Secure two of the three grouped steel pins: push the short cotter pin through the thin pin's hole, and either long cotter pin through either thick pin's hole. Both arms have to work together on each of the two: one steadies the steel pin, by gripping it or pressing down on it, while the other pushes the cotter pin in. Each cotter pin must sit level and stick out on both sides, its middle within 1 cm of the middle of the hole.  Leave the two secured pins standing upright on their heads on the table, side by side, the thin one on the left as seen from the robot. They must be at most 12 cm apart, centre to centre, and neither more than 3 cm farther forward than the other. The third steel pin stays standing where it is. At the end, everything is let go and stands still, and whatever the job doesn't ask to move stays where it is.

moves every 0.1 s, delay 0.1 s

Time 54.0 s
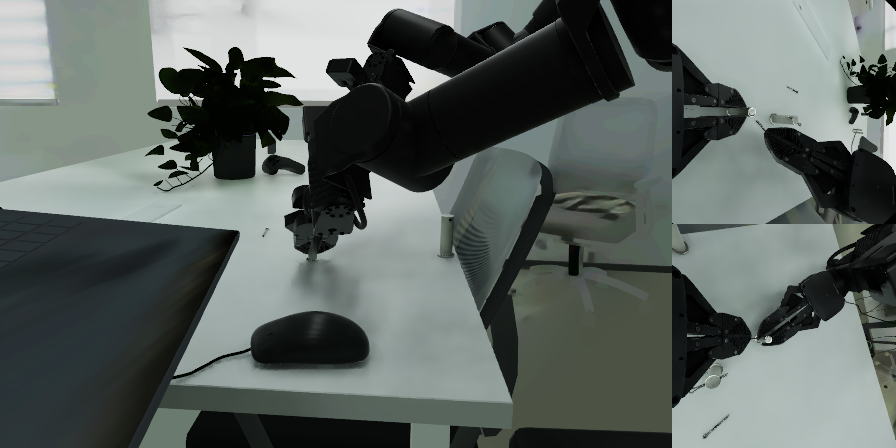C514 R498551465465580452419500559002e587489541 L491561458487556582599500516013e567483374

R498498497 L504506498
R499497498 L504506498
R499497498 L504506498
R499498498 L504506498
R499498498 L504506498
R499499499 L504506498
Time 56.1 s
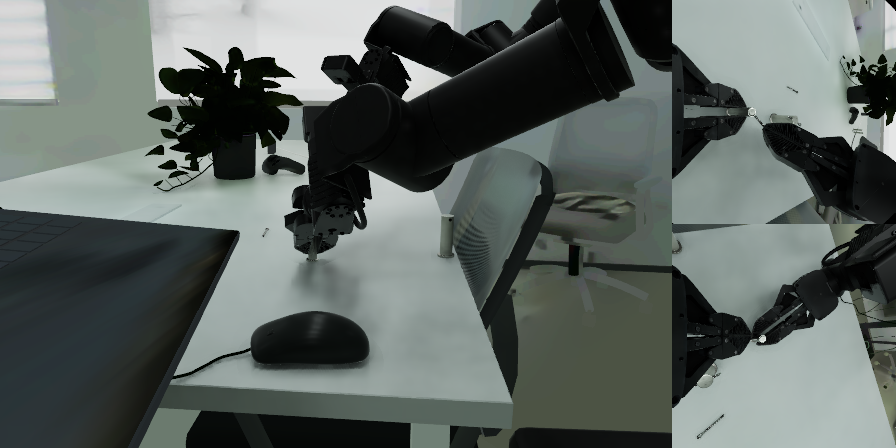C514 R496550464465580451419500558002e586489539 L491561458487556582599500516013e567483374

R499501498 L504506498
R500501497 L504506498
R501501496 L504506498
R502500497 L504506498
R502499497 L504506498
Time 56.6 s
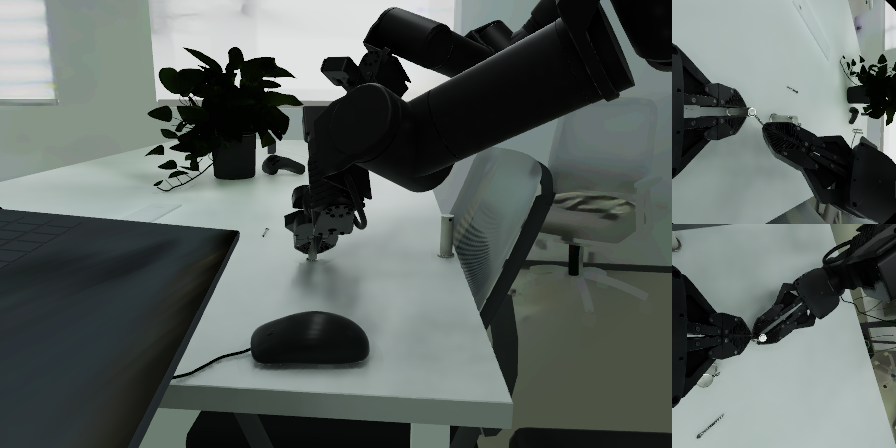C514 R496551464465580452419500559002e586489539 L491561458487556582599500516013e567483374

R502497497 L504506498
R501495496 L504506498
R500495497 L504506498
R499496499 L504506498
R498497499 L504506498
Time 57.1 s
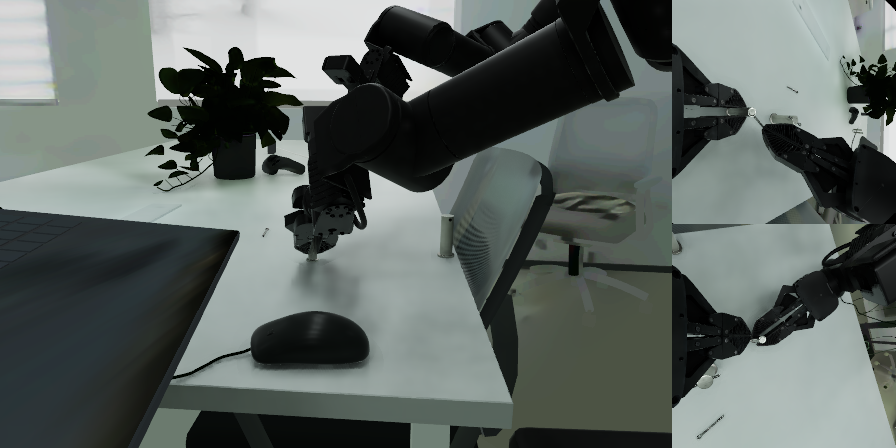C514 R497550463465580452419500559002e586489539 L491561458487556582599500516013e567483374

R497499499 L504506498
R498501499 L504506498
R499502498 L504506498
R500500496 L504506498
R499497495 L504506498
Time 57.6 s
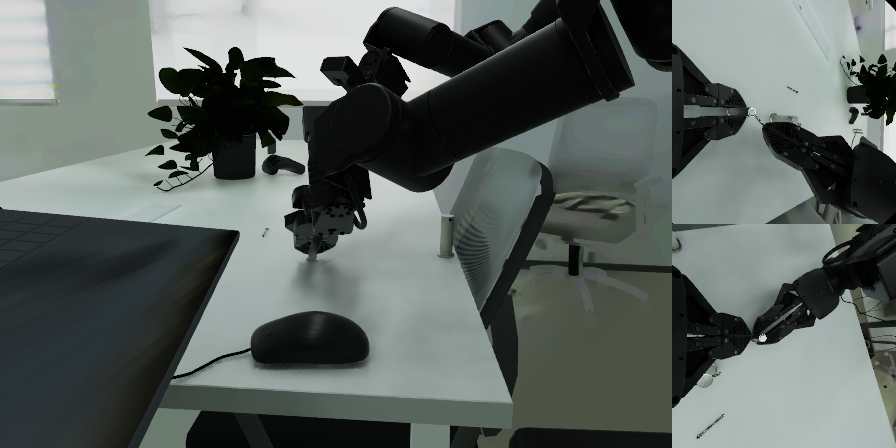C514 R496551464465580452419500559002e585489539 L491561458487556582599500516013e567483374

R500497495 L504506498
R500496495 L504506498
R500497495 L504506498
R499497496 L504506498
R499497496 L504506498
R499497496 L504506498
R499497496 L504506498
R499497496 L504506498
R499497496 L504506498
R499497496 L504506498
R499497496 L504506498
R500497497 L504506498
R500497497 L504506498
R500497497 L504506499
R500498497 L504506499
R500498497 L504506499
R500498497 L505506499
R500498497 L505506499
R500498497 L505506499
R500498498 L505506499
R500499498 L505506499
R500499498 L505506499
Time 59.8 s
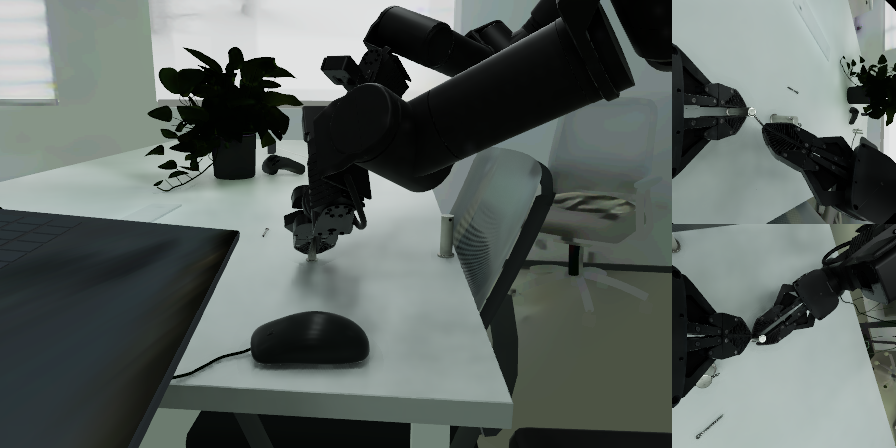C514 R496550463465580452419500559002e585489539 L491561457487556581599500516013e567483374

L505506499
L505506500
R500500499 L505506500
R501501498 L505506500
R501501498 L505506500
R502504501 L505506500
R501504502 L505506500
R501504502 L505506500
R501503502 L505506500
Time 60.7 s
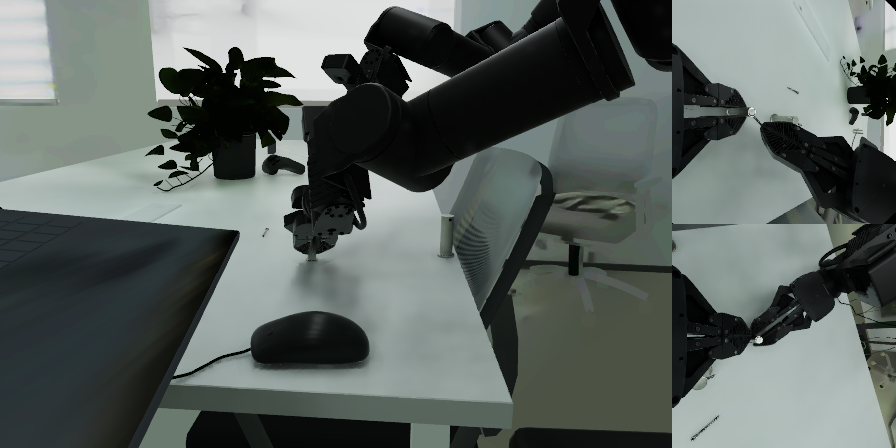C514 R496550462464579451419500558002e585489538 L491561457487556581599500516013e567483374

R501503502 L505506500
R501503502 L505506500
R501503502 L505506500
R502503502 L505506500
R502503502 L505506500
R501503502 L505506500
R501503502 L505506500
R501503502 L505506500
R501503502 L505506500
R501502502 L505506500
R501502502 L505506500
R501502501 L505506500
R501502501 L505505500
R501501501 L505506500
R501501501 L505506500
R501501501 L505506500
L505505500
L505506500
L505506500
L505505500
R499501499 L505505500
R498500498 L504505500
R497500496 L504504500
R496500495 L503504500
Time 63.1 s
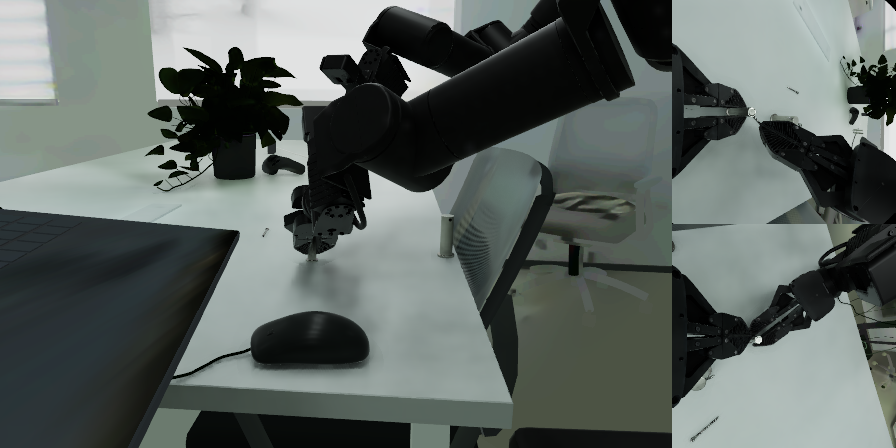C514 R495550461465580451419500559002e585489537 L491561457487557581599500516013e567483374

R495499494 L503503500500500499490
R495499494 L503503500
R495498493 L502503500
R495498493 L502502500
R496498494 L502502501
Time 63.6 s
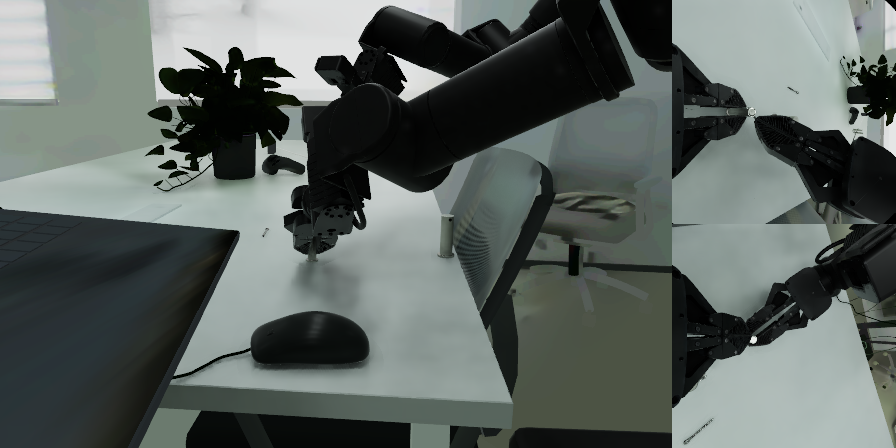C514 R494551459465580452419500559002e583489535 L491561457487556582599500516013e567483374

R498498496 L502502501
R498498497 L502502500
R499498498 L502502500
R499497498 L502502501
R499498498 L502502501
R499498498 L502502500
R499498498 L502502500
R499498498 L502502500
R499498498 L502502501
R499498498 L502502501
R499498499 L502502500
L502502500
L502502501
L502502501
L502502500
R500499499499500500515 L502502500500500500519
R500499499500500500515 L502502500500500500519
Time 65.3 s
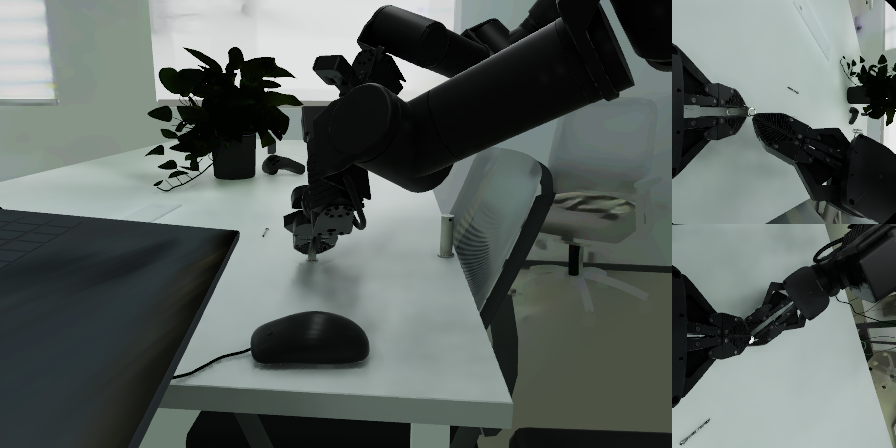C514 R493550458465580451419501558004e582488534 L491562457487556581599500516015e567483374

R499500502500500500513 L502502501500500500517
R497502506501501500505 L498498501500500500507
R499491508 L500492493
R501480508 L501486485
R506464513 L503477479
